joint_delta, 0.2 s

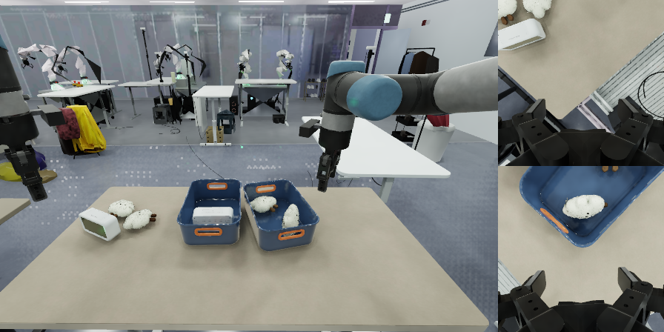R joints -177 -89 106 -106 -90 -55, 475 -251 238, 0 0 -100, 85 -53 0, 85. L joints -205 -116 116 -89 -89 19, 332 405 305, -1 2 -100, -69 -73 -1, 85. Camera -78 -36 558, 90 0 -44, 0 -100 0

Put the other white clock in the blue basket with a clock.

R429391530580500429499
